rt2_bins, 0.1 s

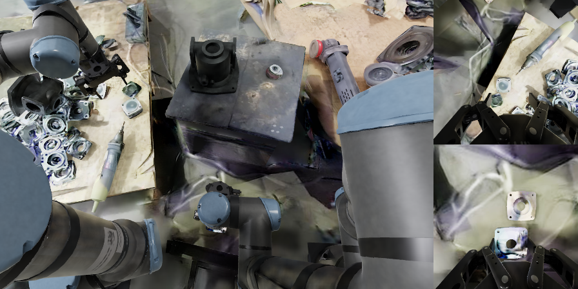R 139 18 37, -1 -1 -100, -12 -99 1, 76. L 505 365 283, 0 0 -100, -64 77 0, 88. Camera 72 -1 871, 40 4 -92, 4 -100 -2

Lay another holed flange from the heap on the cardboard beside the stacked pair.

0 131 129 132 128 128 124 106 128 128 128 128 128 128 0
